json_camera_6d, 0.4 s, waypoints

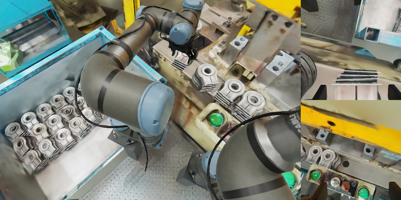R 545 -2 270, 23 2 97, 88 42 -21, 88. L 161 -217 931, -2 49 87, -83 -49 26, 88. Camera 1261, 1 -46 -89
{"right": {"position": [0.545, -0.002, 0.270], "rotation": [0.413, -0.907, -0.077, 0.882, 0.420, -0.213], "gripper": 0.088}, "left": {"position": [0.161, -0.217, 0.931], "rotation": [-0.553, 0.720, -0.418, -0.833, -0.491, 0.256], "gripper": 0.088}}

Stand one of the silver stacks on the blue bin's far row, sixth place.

{"right": {"position": [0.545, -0.002, 0.270], "rotation": [0.413, -0.908, -0.077, 0.882, 0.420, -0.213], "gripper": 0.088}, "left": {"position": [0.180, -0.216, 0.996], "rotation": [-0.561, 0.717, -0.413, -0.827, -0.498, 0.260], "gripper": 0.088}}
